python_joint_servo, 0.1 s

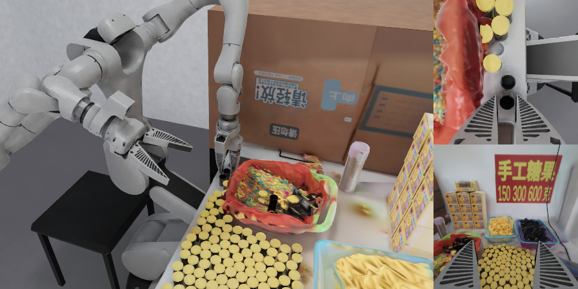R joints -130 -28 99 -168 135 -63 -39, 350 -332 378, 92 1 -38, 0 -100 -1, 119. L joints -42 11 145 -122 -100 35 -4, 342 88 34, -1 0 -100, -100 0 1, 37. Camera 670 -939 896, -28 78 -56, 94 34 0
right.servo_j([-2.271, -0.497, 1.731, -2.934, 2.352, -1.098, -0.683])
right.gripper.move(0.119)
left.servo_j([-0.734, 0.186, 2.537, -2.137, -1.740, 0.610, -0.078])
left.gripper.move(0.037)

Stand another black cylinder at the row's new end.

left.servo_j([-0.853, 0.220, 2.507, -2.180, -1.758, 0.645, -0.156])
